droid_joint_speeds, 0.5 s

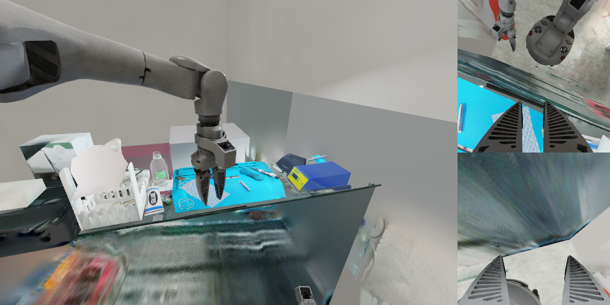R joints -68 0 0 -102 1 -55 0, 438 -229 -429, 48 1 -88, -1 -100 -1, 119. L joints -74 27 121 -90 -29 -2 -78, 525 74 69, 0 0 -100, -59 80 0, 42. Base. Camera 50 27 436, 91 -1 -41, 0 -100 1

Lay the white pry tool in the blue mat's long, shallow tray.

[0.00, 0.00, 0.00, 0.00, 0.00, 0.00, 0.00, 0.01, 0.00, 0.00, 0.00, 0.00, 0.00, 0.00, 0.00, 0.64, 0.052, -0.004, -0.052]
